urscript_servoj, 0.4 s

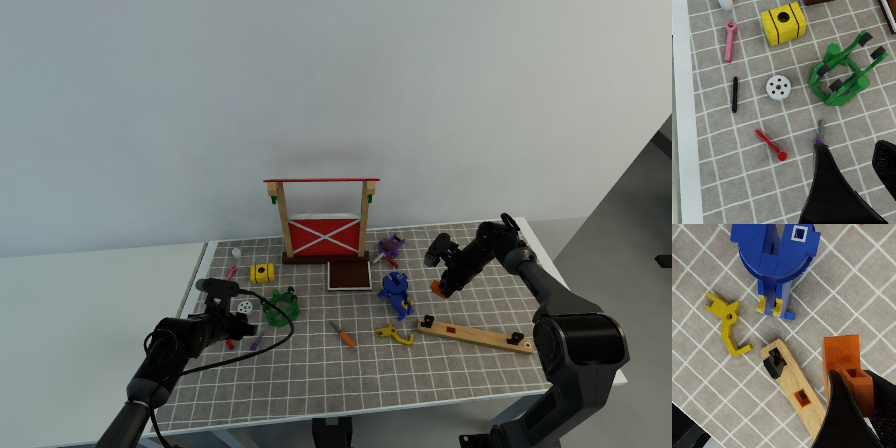R joints 3 97 -73 13 62 -50, 347 -259 138, 15 18 -97, 75 -66 -1, 12. L joints -10 60 -44 -2 46 -1, 267 251 165, 51 -13 -85, -24 -97 0, 34. Camera -101 43 889, 67 -4 -75, -6 -100 0
servoj([0.0453, 1.6936, -1.2742, 0.2353, 1.0797, -0.8725]) # right
rq_move(225) # right
servoj([-0.1760, 1.0494, -0.7682, -0.0311, 0.8026, -0.0192]) # left
rq_move(168) # left

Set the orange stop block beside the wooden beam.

servoj([-0.0065, 1.8548, -1.2037, 0.3073, 0.8406, -0.9951]) # right
rq_move(255) # right
rq_move(170) # left
